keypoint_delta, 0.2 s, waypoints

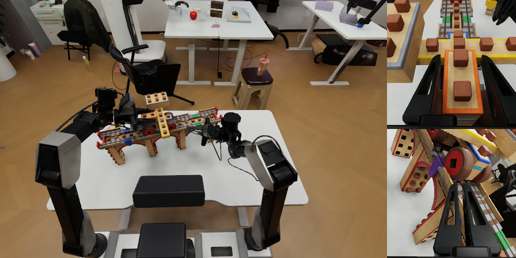R -12 577 462, -97 5 24, 17 -56 81, 5. L -166 534 497, 93 25 29, 29 3 -96, 42. Camera 804, 1 78 63, 100 -1 0

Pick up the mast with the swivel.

R500500500501498503499503496 L491490497500502497497504505
